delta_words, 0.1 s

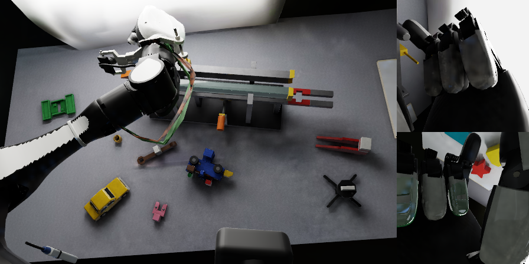R 532 713 211, -31 94 -15, -45 -29 -85, 30, tips 48 101 69, 50 47 74, 23 76 8, 36 74 -7, 49 74 -22. L -170 644 354, -3 100 0, 14 0 99, 10, tips 27 -97 62, 26 -60 64, 13 -81 2, 28 -79 -10, 44 -78 -23. Camera 852, -10 95 29, 99 11 0

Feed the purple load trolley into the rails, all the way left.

R right 0 open 6t500499500i500500500 L left 3 down 1 tipaway 0 close 10t500500500r500500500
